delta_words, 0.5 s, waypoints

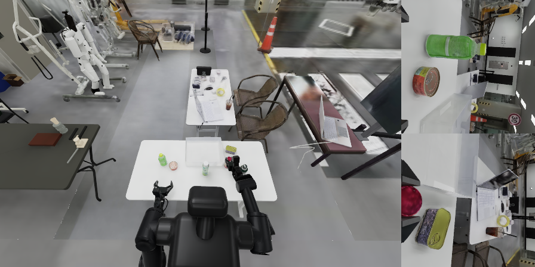R 255 1164 654, -13 42 90, 99 0 15, 39. L -266 1214 493, 7 9 99, 99 -9 -6, 107. Camera 1290, 1 78 62, 100 -1 0

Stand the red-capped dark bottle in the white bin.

R right 6 up 22 away 3 tipaway 0 close 39
